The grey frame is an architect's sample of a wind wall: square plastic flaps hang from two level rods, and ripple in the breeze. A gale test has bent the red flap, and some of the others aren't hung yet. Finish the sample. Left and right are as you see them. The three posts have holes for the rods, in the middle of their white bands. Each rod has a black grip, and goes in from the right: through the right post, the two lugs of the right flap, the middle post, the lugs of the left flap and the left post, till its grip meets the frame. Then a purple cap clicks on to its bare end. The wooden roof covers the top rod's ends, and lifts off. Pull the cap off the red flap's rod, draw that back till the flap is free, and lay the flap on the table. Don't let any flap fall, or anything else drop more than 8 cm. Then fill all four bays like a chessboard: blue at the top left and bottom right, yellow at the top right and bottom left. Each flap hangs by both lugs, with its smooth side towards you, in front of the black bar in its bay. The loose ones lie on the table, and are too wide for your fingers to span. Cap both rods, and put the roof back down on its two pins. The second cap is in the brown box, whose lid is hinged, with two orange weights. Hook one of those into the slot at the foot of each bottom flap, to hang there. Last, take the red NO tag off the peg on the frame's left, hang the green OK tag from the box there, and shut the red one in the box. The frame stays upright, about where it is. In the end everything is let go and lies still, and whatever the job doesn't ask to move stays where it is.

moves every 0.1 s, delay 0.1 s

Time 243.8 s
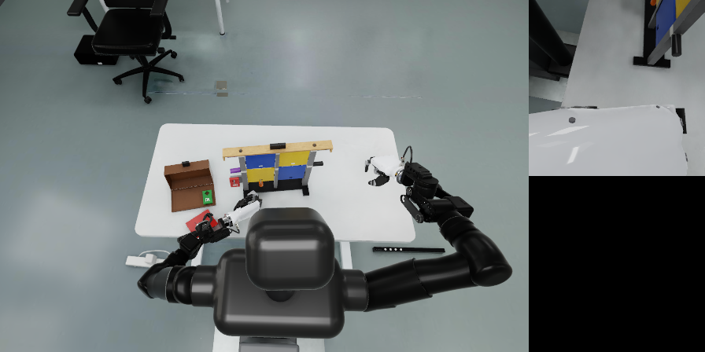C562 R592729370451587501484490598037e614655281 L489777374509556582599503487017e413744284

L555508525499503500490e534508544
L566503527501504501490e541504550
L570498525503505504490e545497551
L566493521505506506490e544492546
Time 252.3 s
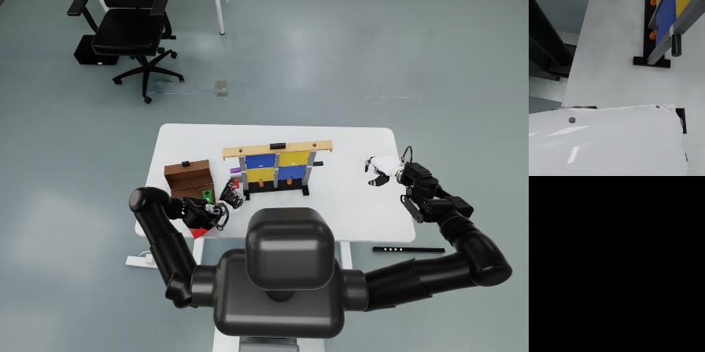C562 R592729370451587501484490598037e614655281 L467773384503504600500600496060e418686328

L501499494
L501498496
L500495494e506491502
L501491491e506487501
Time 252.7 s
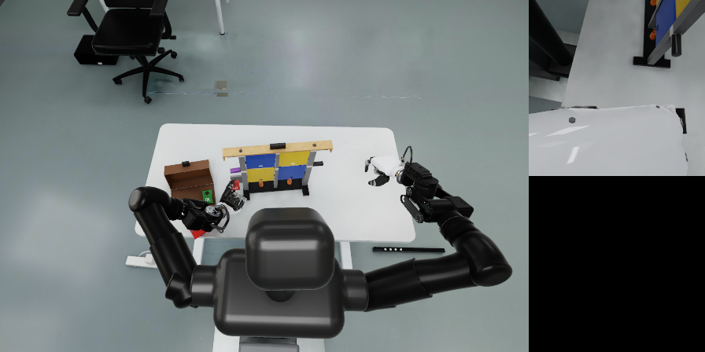C562 R592729370451587501484490598037e614655281 L467772382502504600499600496060e418685328

L505487491
L502493495
L499498499
hold
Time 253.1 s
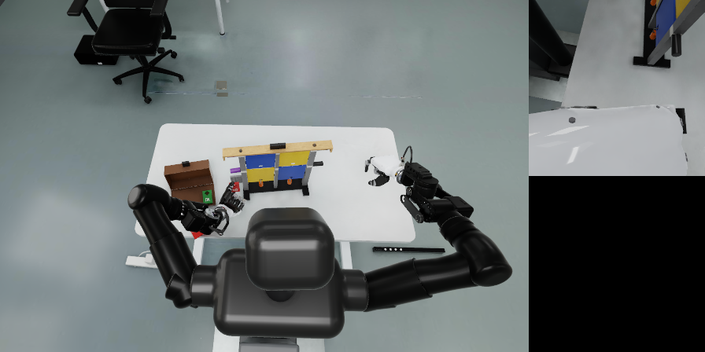C562 R592729370451587501484490598037e614655281 L468769379503504600500600496060e419682328

hold
L496499496500506505490
L493499492500513510490
L492497492500515511490
L492496493501514511490
